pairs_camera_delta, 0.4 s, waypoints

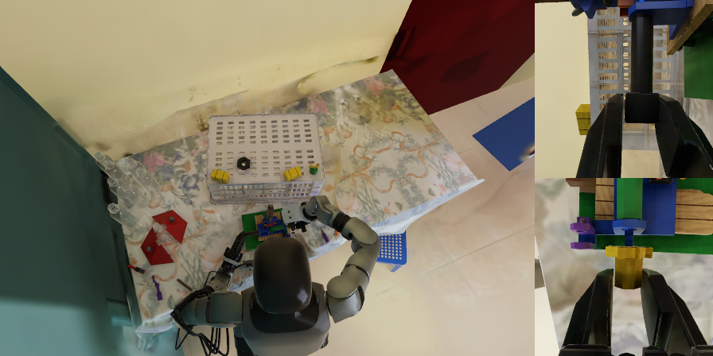R 95 169 1123, -41 50 76, -19 -87 46, 16. L -87 200 1101, 38 -86 33, -3 35 94, 20. Camera 1163, 0 -43 -90

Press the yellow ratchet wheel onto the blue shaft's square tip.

R: position x=-5 y=-1 z=-2 rotation rx=+1.1 ry=+1.2 rz=-1.9 grip=-16 | L: position x=+7 y=-1 z=-4 rotation rx=+0.1 ry=+1.5 rz=+0.2 grip=-20
